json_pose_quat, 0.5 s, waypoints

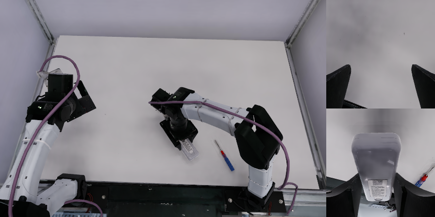R 190 -59 63, 1 -4 -100, 56 -83 4, 46. L 253 318 174, 60 23 -77, 47 -87 11, 92. Camera -163 6 945, 49 1 -87, 2 -100 0
{"right": {"position": [0.190, -0.059, 0.063], "rotation": [0.023, 0.956, 0.291, 0.000], "gripper": 0.046}, "left": {"position": [0.253, 0.318, 0.174], "rotation": [0.031, -0.907, -0.250, -0.337], "gripper": 0.092}}

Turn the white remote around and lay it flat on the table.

{"right": {"position": [0.188, -0.054, 0.056], "rotation": [0.009, 0.700, 0.714, -0.006], "gripper": 0.030}}
